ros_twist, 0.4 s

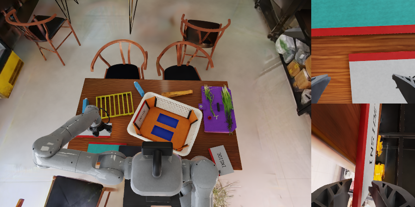R 51 -397 6, 48 -84 -24, 12 -21 97, 27. L 284 378 81, -5 -4 -100, 4 100 -4, 78. Camera -129 -13 1305, 46 3 -89, 4 -100 -2

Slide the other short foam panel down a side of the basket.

right_twist: {linear: {x: 0.000, y: 0.000, z: 0.003}, angular: {x: 0.00, y: 0.00, z: -0.02}}
right_gripper: {position: 0.012}
left_twist: {linear: {x: -0.037, y: 0.024, z: -0.020}, angular: {x: 0.03, y: -0.07, z: 0.00}}
left_gripper: {position: 0.079}
